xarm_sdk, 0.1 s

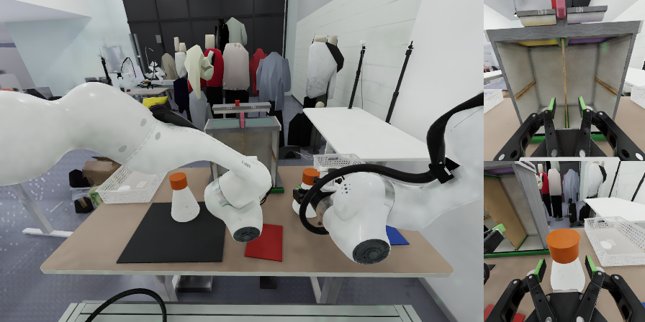R 497 -252 117, 97 5 -22, 5 -100 0, 81. L 598 -18 149, 100 3 3, 3 -100 -1, 50. Camera -102 -43 547, 88 4 -47, 3 -100 -4
right.set_servo_cartesian([496.7, -252.3, 116.5, 179.9, -77.0, 3.0])
right.set_gripper_position(845)
left.set_servo_cartesian([598.3, -17.8, 149.3, -20.6, -88.3, -157.5])
left.set_gripper_position(518)

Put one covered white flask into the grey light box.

right.set_servo_cartesian([507.6, -251.6, 112.7, 179.4, -76.9, 3.7])
right.set_gripper_position(850)
left.set_servo_cartesian([546.6, 7.0, 149.0, -128.3, -89.2, -48.2])
left.set_gripper_position(849)
